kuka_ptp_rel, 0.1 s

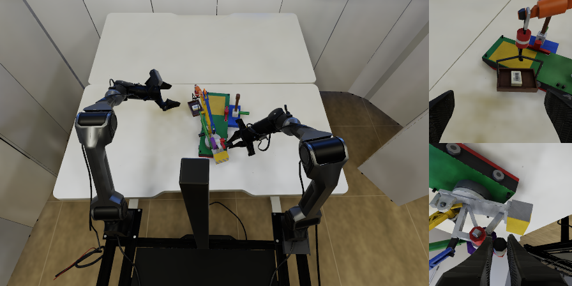R joints 13 103 -56 55 55 39, 284 -86 126, -3 67 -74, -89 -36 -29, 14. L joints 3 124 -88 -71 56 110, 502 168 144, 38 -77 -52, -90 -44 0, 99. Camera -198 -17 968, 50 0 -87, 3 -100 2

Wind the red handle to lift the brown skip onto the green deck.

R: PTP_REL {A1 0.60, A2 -0.75, A3 1.13, A4 0.84, A5 -1.42, A6 0.85}
R: GRIP(10.4)
L: GRIP(99.6)
